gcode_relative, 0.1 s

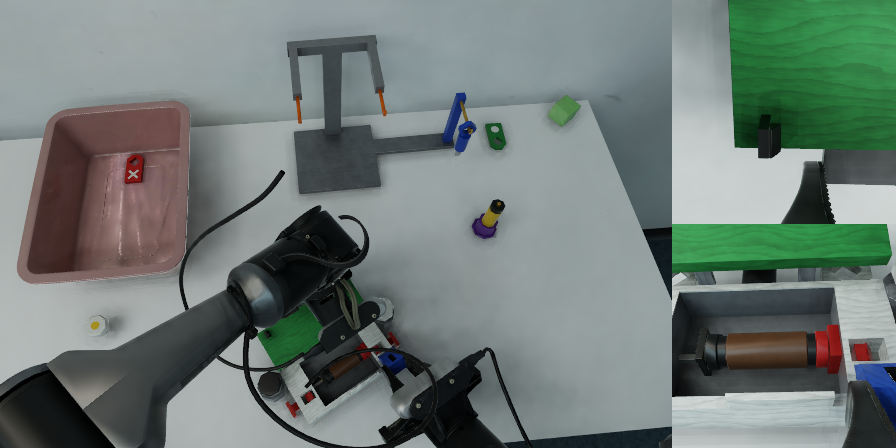R 198 -98 43, 75 38 -54, 45 -89 0, 25. L 321 17 67, 20 9 -98, -44 90 0, 54. Camera 95 1 703, 45 -5 -89, -12 -99 0

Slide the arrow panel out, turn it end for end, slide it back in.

T1 G91 G1 X-0.6 Y0.0 Z0.0 A0.0 B0.0 C0.0 S0.0
T2 G91 G1 X7.0 Y2.6 Z3.6 A-0.1 B-1.1 C0.3 S50.5
